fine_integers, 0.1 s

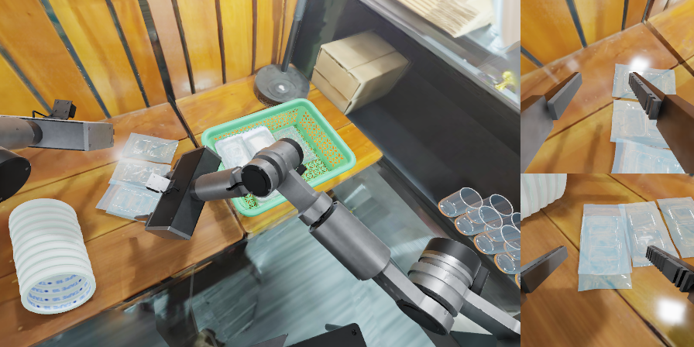R 529 183 56, 35 61 -72, 87 -49 1, 84. L 687 271 106, 62 -16 -77, -26 -97 0, 50. Camera 286 68 559, 44 -23 -87, -26 -96 12
52888,18253,5607,-22464,-13261,-9210,8425,68665,27107,10585,28507,-3805,10293,4969

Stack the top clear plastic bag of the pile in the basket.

52958,18539,4842,-22465,-13241,-9214,8488,68662,27126,10569,28510,-3802,10290,4969
